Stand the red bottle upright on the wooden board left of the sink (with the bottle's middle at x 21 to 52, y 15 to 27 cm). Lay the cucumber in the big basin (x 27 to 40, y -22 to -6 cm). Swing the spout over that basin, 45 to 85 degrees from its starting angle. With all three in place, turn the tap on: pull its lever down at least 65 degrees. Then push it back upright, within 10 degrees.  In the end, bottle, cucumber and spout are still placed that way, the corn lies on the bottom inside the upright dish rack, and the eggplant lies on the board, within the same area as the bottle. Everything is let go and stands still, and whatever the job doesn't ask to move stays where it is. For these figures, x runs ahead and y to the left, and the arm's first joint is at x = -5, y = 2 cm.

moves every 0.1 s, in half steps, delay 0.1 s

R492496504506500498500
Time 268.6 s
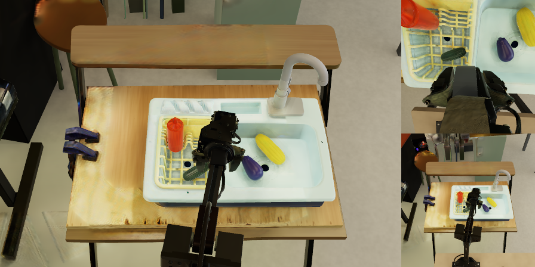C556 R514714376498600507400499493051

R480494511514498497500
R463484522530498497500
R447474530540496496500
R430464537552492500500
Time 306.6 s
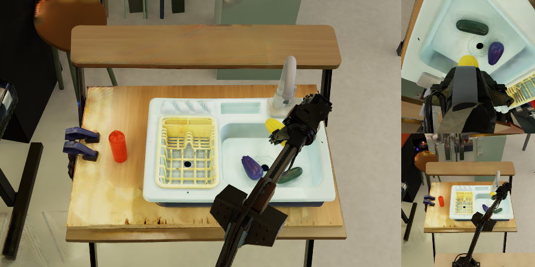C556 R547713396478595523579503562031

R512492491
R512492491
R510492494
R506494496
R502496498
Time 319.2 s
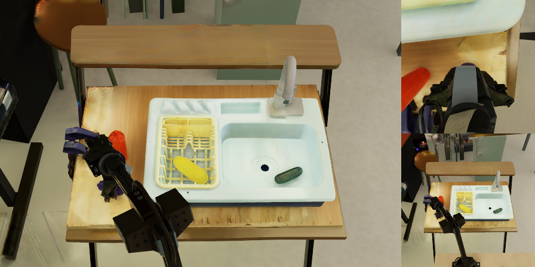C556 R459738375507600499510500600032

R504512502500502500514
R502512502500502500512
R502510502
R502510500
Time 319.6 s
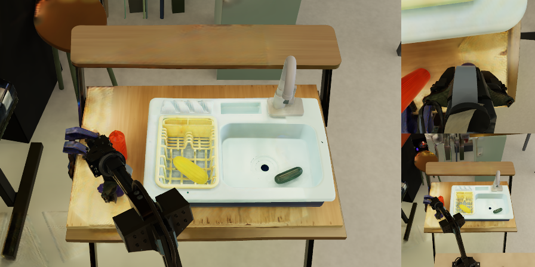C556 R459738375507600499510500599045

R502510502
R502508500
R502506500
hold
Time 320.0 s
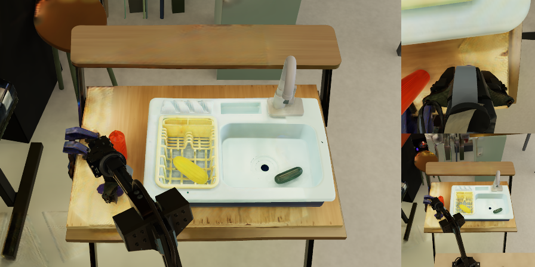C556 R459739375507600499511500599045

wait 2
R492482502502498502500
R486464501
R486442495
R485428489
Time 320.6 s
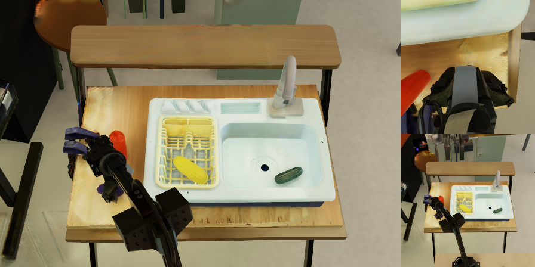C556 R460737375508600498512502599045

R486422467
R487426445500496502500
R489432430
R487438427
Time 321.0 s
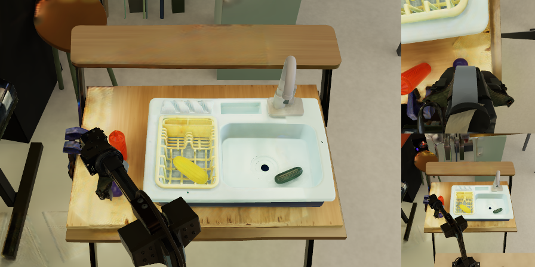C556 R459724368507600498512501599045

R489452442
R490464458
R493480476
R495488486
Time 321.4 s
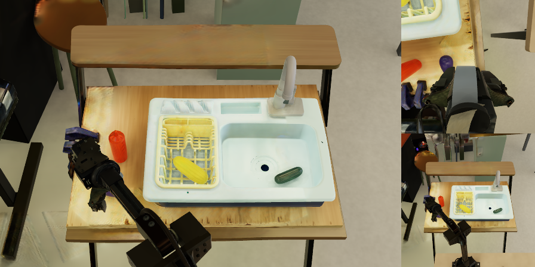C556 R458718360507600499511500599045

R498492490
R496492490
R496492490
R496494492
R496494494
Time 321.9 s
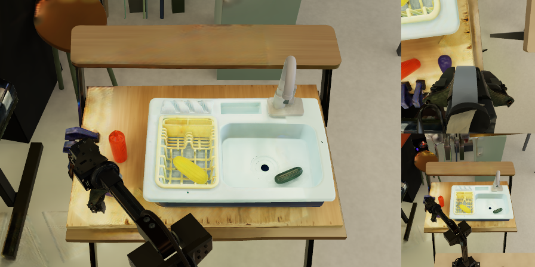C556 R457718360507600499511500599045

R500496496
R498496498
hold
hold
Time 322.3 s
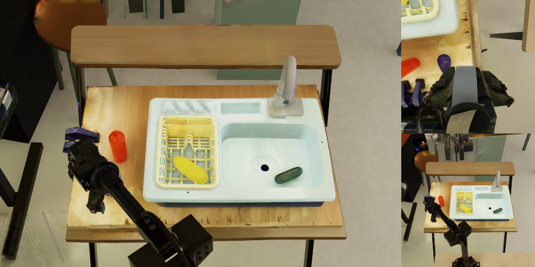C556 R457717359507600499510500599045

hold
hold
hold
hold
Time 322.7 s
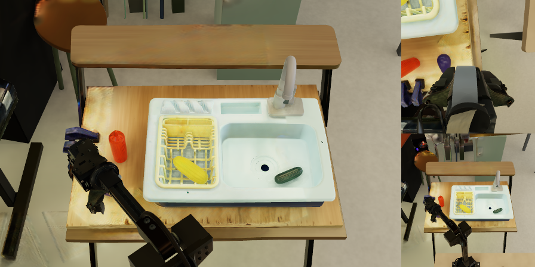C556 R457717359507600499510501599045

hold
hold
hold
hold
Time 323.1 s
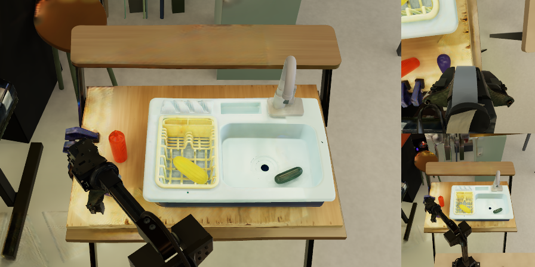C556 R457717359507600499510501599045

hold
hold
hold
hold
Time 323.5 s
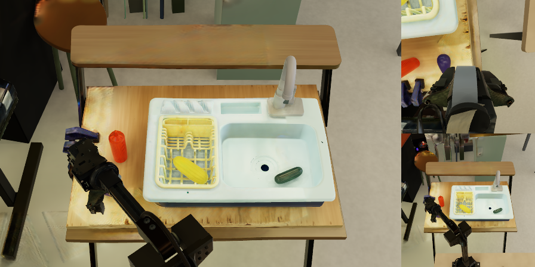C556 R457717359507600499510501599045

done
